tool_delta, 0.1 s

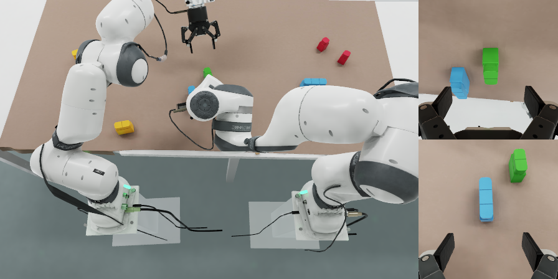R -54 906 502, -11 86 49, 98 0 21, 88. L -37 927 751, 14 75 -65, 97 1 22, 88. Camera 1034, -1 93 37, 100 1 0

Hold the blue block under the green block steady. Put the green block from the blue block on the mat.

R499497497501499497501 L492506494499500500499
